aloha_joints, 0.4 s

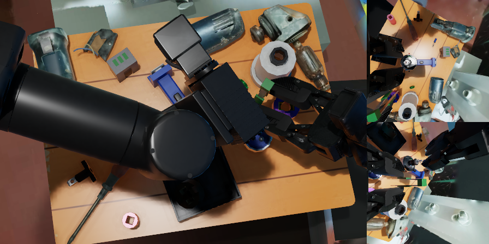R joints -17 -61 48 -113 -41 12 14, 414 -97 137, 44 74 -51, 86 -51 1, 27. L joints -86 19 -111 -116 160 -54 79, 381 16 165, 17 14 -98, 64 -76 0, 25. Camera 192 28 1016, 19 1 -98, 7 -100 0
[-1.499, 0.333, -1.939, -2.030, 2.799, -0.937, 1.382, 0.30, -0.290, -1.066, 0.845, -1.970, -0.710, 0.214, 0.245, 0.33]

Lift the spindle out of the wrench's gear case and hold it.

[-1.502, 0.332, -1.956, -2.022, 2.809, -0.923, 1.356, 0.30, -0.290, -1.066, 0.845, -1.970, -0.710, 0.214, 0.245, 0.32]
